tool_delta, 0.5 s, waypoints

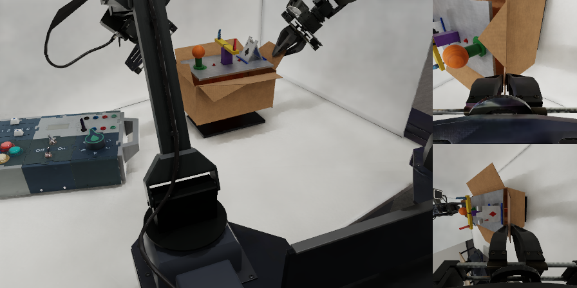R 175 386 1025, -69 73 -5, 68 66 31, 2. L -116 388 951, 48 72 50, -67 67 -32, 2. Camera 586, 0 56 83, 100 0 0

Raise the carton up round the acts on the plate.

R505498489500499501498 L498490498500502498498
